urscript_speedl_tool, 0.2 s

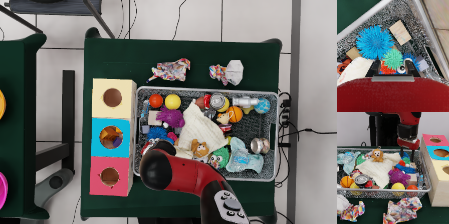R -25 937 -152, 0 100 1, -82 -1 57, 45. Camera 1031, 1 100 -1, 100 -1 0

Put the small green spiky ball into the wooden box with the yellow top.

speedl(in_tool([0.014, -0.004, 0.082, 0.01, 0.02, 0.00]), a=5)
rq_move(0)
